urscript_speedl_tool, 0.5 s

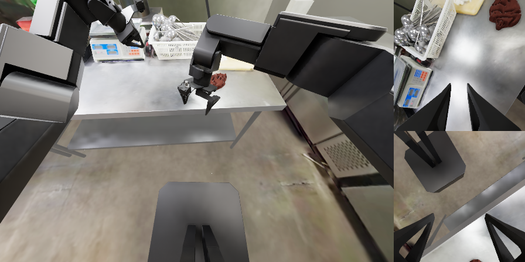R -1 325 300, -19 94 -29, -84 0 55, 99. L -236 211 550, 25 79 56, 49 40 -78, 30. Base. Camera 437, 1 86 50, 100 -1 0

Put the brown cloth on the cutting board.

speedl(in_tool([0.000, 0.000, 0.000, 0.00, 0.00, 0.00]), a=5) # right
rq_move(3) # right
speedl(in_tool([0.000, 0.000, 0.000, 0.00, 0.00, 0.00]), a=5) # left
rq_move(179) # left
set_base([0.048, 0.003, -0.037])
